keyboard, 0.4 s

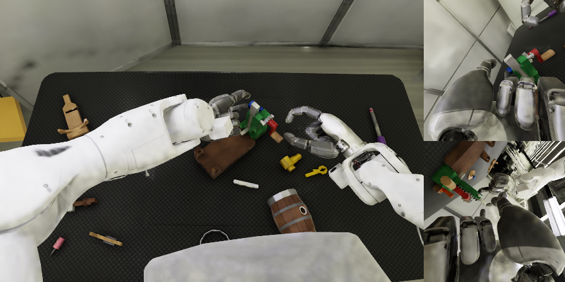R 185 627 328, -90 38 20, -22 -2 -98, 30, tips -41 -78 199, -37 -112 198, -18 -77 99, 1 -78 93, 19 -85 82. L 87 636 408, 91 5 42, -5 100 -3, 35, tips -49 76 197, -47 119 198, -21 74 101, -1 77 95, 18 83 84. Camera 786, 0 91 42, 100 0 0

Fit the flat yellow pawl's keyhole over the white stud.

R> d33 f54 s29 i2 q12 l17 z2 L> z3
